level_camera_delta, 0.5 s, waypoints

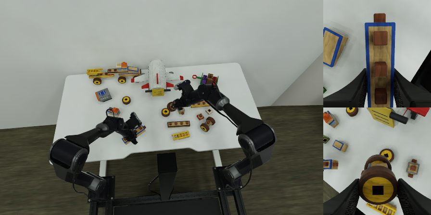R 76 812 485, -45 86 24, 78 26 57, 51. L -157 944 375, 22 97 14, 59 -2 -80, 31. Camera 1007, -1 87 50, 100 1 0

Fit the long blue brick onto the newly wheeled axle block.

R460494456507537537459 L567394498509474454469
